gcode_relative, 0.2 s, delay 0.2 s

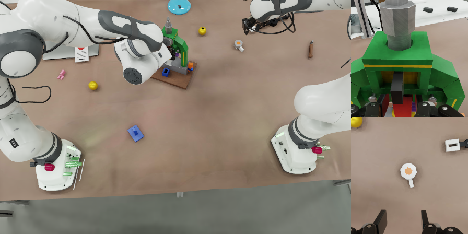R 498 -391 192, 12 0 -99, 26 -97 3, 51. L 432 14 187, 78 -38 -50, -43 -90 1, 39. Camera -315 14 1057, 41 -2 -91, -6 -100 -1

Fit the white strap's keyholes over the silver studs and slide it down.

T1 G91 G1 X0.0 Y0.0 Z0.0 A0.0 B0.0 C0.0 S50.0
T2 G91 G1 X-16.9 Y20.8 Z16.8 A2.7 B-0.8 C1.0 S31.3
